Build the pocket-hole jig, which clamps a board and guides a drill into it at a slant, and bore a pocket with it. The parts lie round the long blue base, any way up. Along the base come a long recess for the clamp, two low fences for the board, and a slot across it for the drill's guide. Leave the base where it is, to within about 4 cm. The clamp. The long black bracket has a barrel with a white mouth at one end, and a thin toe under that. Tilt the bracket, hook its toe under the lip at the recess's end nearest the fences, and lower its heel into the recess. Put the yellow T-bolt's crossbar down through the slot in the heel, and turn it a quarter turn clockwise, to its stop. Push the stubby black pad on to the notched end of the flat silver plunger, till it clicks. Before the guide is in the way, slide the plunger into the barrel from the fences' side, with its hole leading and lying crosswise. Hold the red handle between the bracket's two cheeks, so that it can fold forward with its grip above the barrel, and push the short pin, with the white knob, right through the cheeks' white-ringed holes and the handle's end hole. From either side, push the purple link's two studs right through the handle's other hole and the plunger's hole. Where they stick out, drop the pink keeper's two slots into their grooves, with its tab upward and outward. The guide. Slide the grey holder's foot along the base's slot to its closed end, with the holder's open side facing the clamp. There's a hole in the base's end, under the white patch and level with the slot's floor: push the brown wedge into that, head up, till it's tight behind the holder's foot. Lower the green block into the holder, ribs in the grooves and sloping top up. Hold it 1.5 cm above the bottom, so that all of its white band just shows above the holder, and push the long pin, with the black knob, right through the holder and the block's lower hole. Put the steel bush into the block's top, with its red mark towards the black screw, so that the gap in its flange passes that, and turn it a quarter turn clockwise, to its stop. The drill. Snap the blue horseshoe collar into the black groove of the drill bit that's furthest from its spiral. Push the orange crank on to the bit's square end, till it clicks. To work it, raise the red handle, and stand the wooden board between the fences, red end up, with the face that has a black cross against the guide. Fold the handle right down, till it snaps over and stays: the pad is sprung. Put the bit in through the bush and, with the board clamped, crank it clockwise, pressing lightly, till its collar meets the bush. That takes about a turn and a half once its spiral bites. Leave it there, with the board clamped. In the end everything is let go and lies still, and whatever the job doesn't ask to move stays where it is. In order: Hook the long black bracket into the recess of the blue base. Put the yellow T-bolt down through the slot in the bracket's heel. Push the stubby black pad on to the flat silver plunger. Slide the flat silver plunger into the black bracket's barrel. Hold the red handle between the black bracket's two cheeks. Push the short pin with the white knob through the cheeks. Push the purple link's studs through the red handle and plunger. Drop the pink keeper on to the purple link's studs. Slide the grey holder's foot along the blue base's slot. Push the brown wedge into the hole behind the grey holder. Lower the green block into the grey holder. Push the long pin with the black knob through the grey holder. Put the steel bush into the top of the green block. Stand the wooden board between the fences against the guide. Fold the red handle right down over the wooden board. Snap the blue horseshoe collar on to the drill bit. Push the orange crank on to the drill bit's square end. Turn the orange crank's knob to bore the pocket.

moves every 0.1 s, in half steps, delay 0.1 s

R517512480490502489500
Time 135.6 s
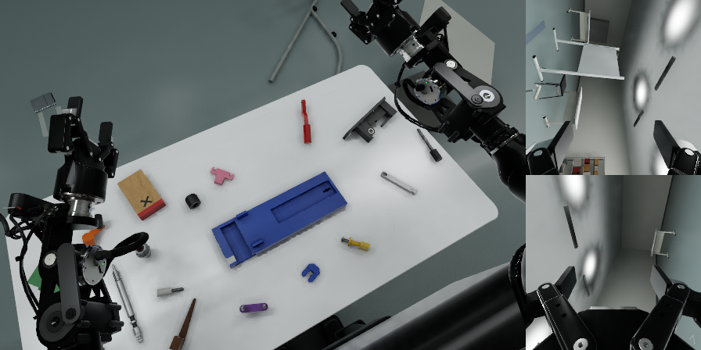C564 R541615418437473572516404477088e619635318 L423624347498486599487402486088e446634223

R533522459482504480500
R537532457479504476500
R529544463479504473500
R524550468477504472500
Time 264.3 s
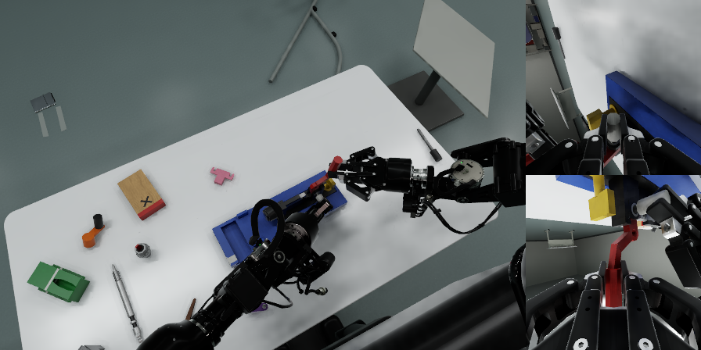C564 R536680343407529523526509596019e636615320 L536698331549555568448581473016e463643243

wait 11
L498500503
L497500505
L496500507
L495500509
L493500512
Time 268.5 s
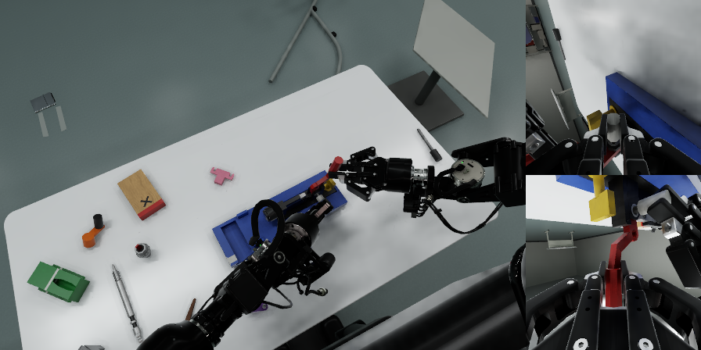C564 R537680343407529522526509596019e636614320 L536698330549555567448581473016e463643243

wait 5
L497500505
L496500507
L495500509
L495500509
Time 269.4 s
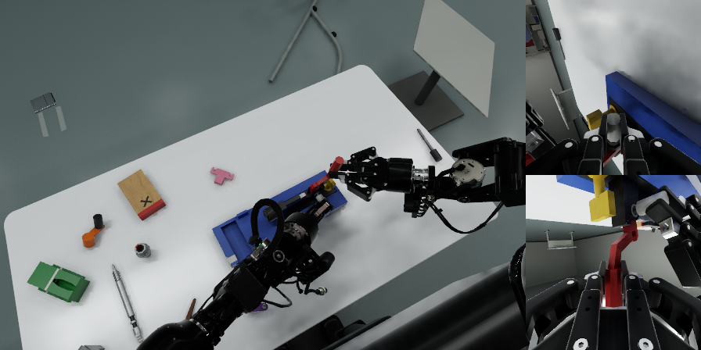C564 R537680343407529522526509596019e636614319 L536698331550555567448581473016e463642243

L495500509
L494500510
L492500509
L492498509
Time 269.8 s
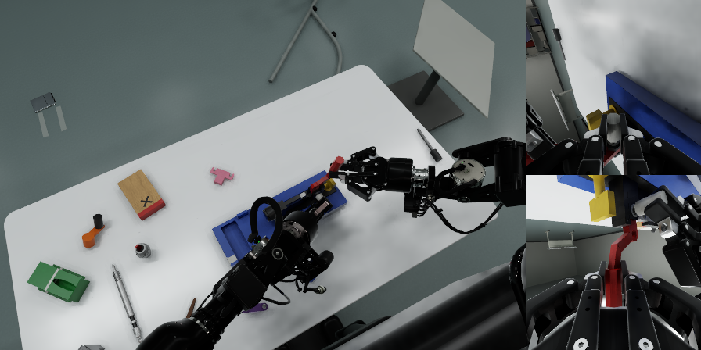C564 R537680343407529522526509596019e636614319 L536698331550555567448581473016e463642244

L493498508
L493498508
L493498508
L493498508
L493498508
L493498508
L493498508
L493498508
L493498508
L493498508
L493498508
L495498504
L497498501
L499498497
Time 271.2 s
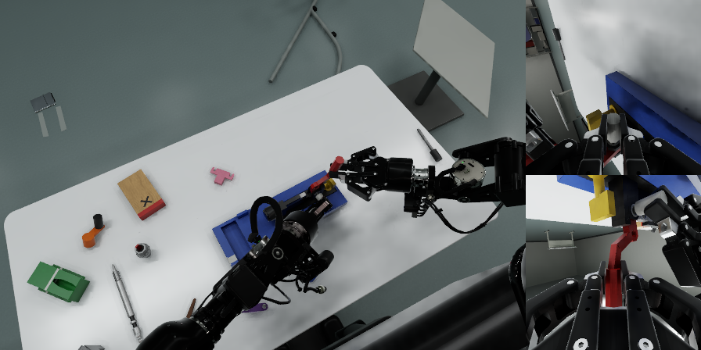C564 R537680343407529522526509596019e636614319 L536698331550555567448581473016e463642244

L501498494
L500500496
hold
hold
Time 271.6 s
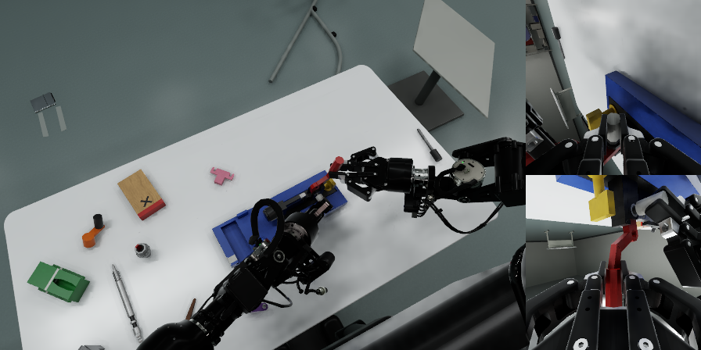C564 R537680343407529522526509596019e636614319 L535698331549555568448581472016e463642243

hold
R499498502
R497496501
R497496501
R498496499
hold
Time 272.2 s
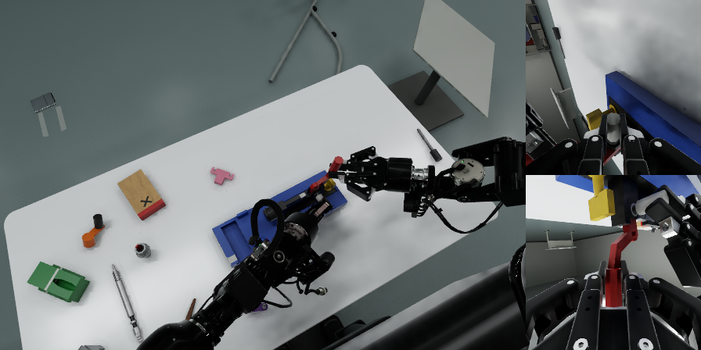C564 R537680343407529522526509596019e636614320 L536698331549555568448581473016e463643243

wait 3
L499500502
L498500503
L496500507
L495500509
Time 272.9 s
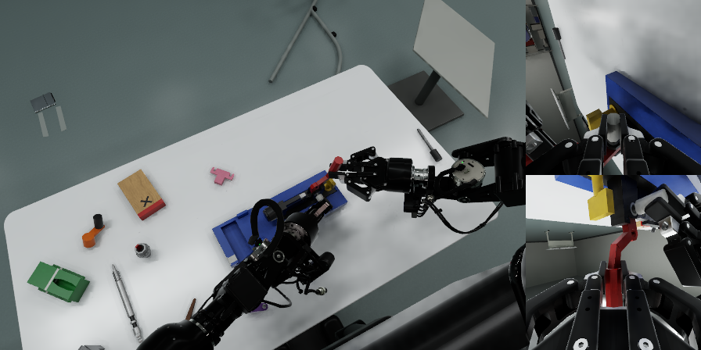C564 R537680343407529522526509596019e636614320 L536698331550555567448581473016e463642243

L494500510
L491498511
L491498511
L491498511
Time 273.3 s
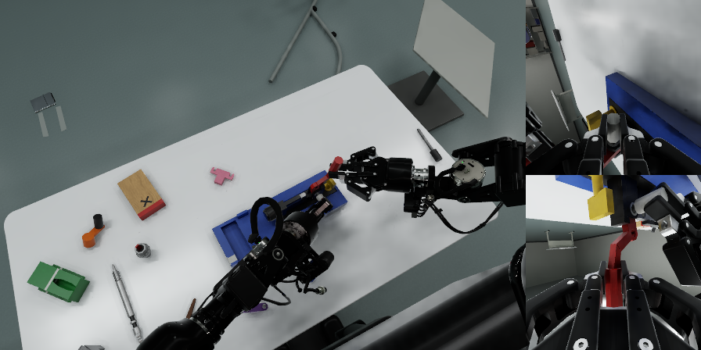C564 R537679343407529522526509596019e636614320 L536698331550555567448581473016e463642244

L491498511
L489498510
L489498510
L489498510
L489498510
L489498510
L489498510
L489498510
L489498510
L489498510
L489498510
L491498507
L495498501
L496498500
L498498496
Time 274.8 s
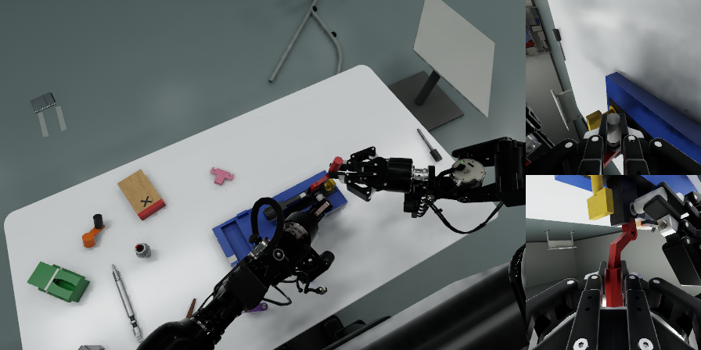C564 R537679343407529522526509596019e636614320 L536698331550555567448581473016e463642243

hold
hold
R502500504
R502500504
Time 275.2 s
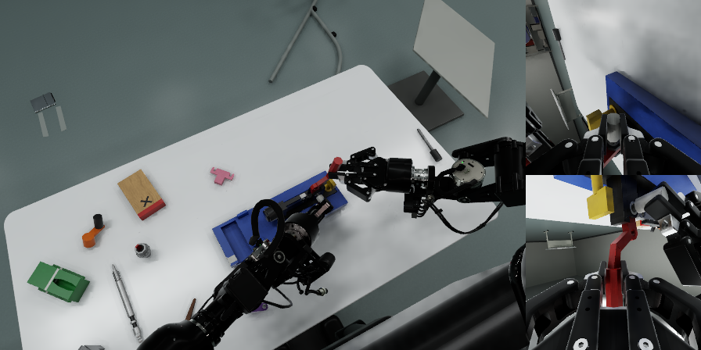C564 R536679342407529522525509596019e636614320 L536698330549555567448581473016e463643243

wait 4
R501504503
R501508503
R501510503
R503512499
R503512499
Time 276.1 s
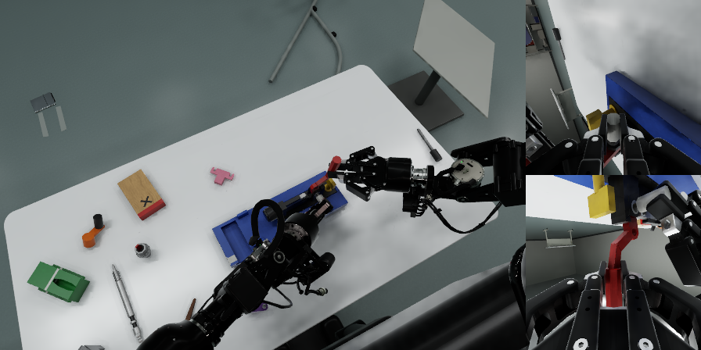C564 R536679343406528522525509596019e636615320 L536698330549555567448581473016e463643243

R504512498
R504512498
R504512498
R504512498
R504512498
R504510498
R504508498
R504508498
R504508498
R504508498
R504508498
R504508498
R504508498
R504508498
R502506497
R502506497
R502506497
R502506497 L501500503
R502506497 L499500506
R502506497 L496500507
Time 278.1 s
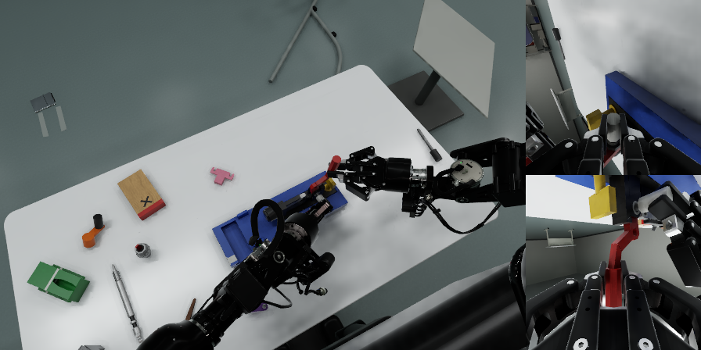C564 R536680343407528522526509596019e635615320 L536698331550555567448581473016e463642243

R502506497 L495498509
R502506497 L494498510
R502506497 L492498514
R502508497 L491498511
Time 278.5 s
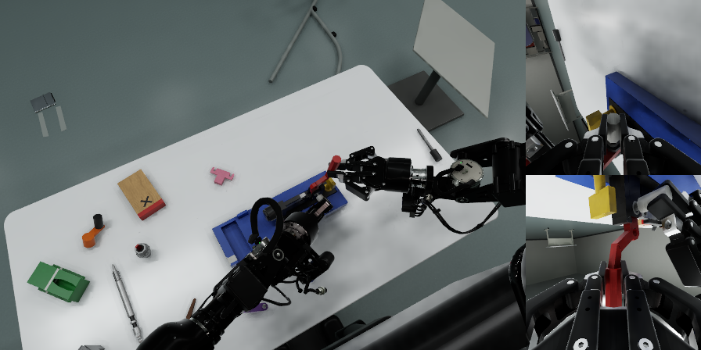C564 R536680343407528523526509596019e635615320 L536698331550555566448581473016e463642244

R503506495 L491498511
R503506495 L492498509
R503506495 L492498509
R503506495 L490498508
R501506494 L490498508
R501506494 L492498509
R503506495 L492498509
R501506494 L490498508
R501506494 L490498508
R501506494 L490498508
R501506494 L490498508
R501506494 L490498508
R501506494 L493498503
R501506494 L496498500
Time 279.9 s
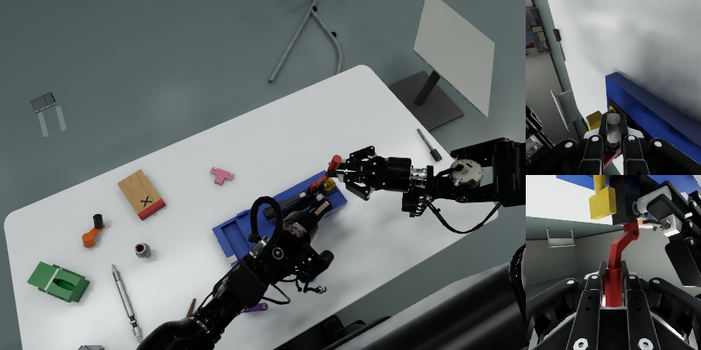C564 R536680344407528523526508596019e635615320 L536698331550555567448581473016e463642244

R501506494 L498498496
R501506494 L501498494
R502504497 L502500497
R500504496 L502500497
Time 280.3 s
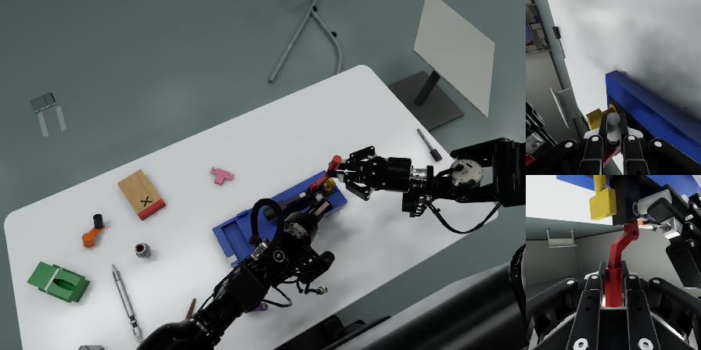C564 R536680344407528523526508596019e635615320 L535698331549555568448581472016e463642243

R500504496 L502500497
R500504496 L502502497
R500504496 L502502497
R500504496 L504502498
R500504496 L504502498
R500504496 L502502497
R500504496
R500504496
R500504496
R500504496
R500504496
R500502496
R499502495
R497500493
R495498492
R497500493
R497500493
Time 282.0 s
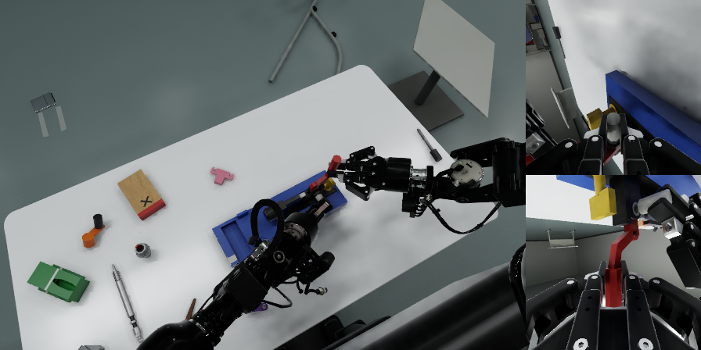C564 R536680344407529523527509596019e635615320 L535698331549555568448581473016e463642243

R497500493
R497500493
R497500493
R497500493
R497500493
R497500493
R497500493
R497500493
R497500493
R497500493
R497500493
R497500493 L500500500
R497500493 L498500503
R497500493 L499500506
R497500493 L495500509
R498500492 L494500510
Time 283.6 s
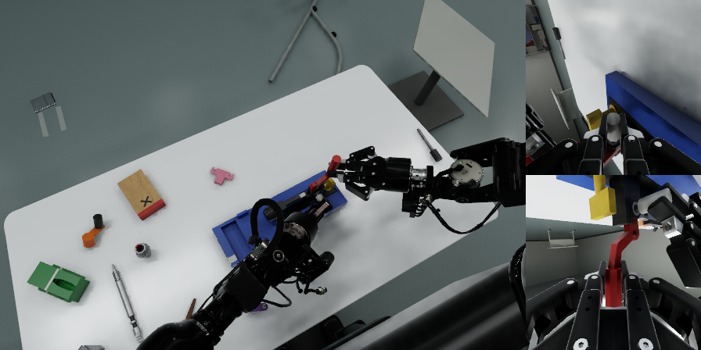C564 R536680344407529523527509596019e635615320 L536698331550555567448581473016e463642243

R498500492 L493498512
R497500493 L491498511
R497500493 L491498511
R497500493 L491498511
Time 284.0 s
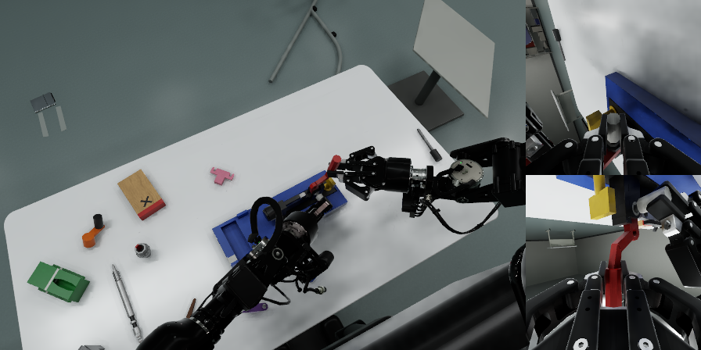C564 R536680343407529523527508596019e635615320 L536698331550555567448581473016e463642244

R497500493 L491498511
R497500493 L491496511
R497500493 L489496510
R498500492 L489498510
R498500492 L491496511
R497500493 L491496511
R497500493 L491496511
R497500493 L489498510
R497500493 L489498510
R497500493 L491496511
R497500493 L494496506
R497500493 L495496501
R497500493 L497498498
R499500495 L499498497
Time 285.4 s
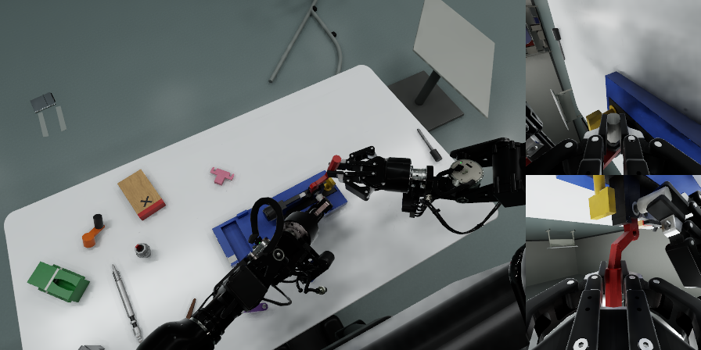C564 R536680343407529523527508596019e635615320 L536698331550555567448581473016e463642243

R499500495
R499500495
R499500495
R499500495
R499500495
R499500495
R499500495
R499500495
R499500495
R499500495
R499500495
R499500495
R499500495
R500500496
R504500498
R505500499
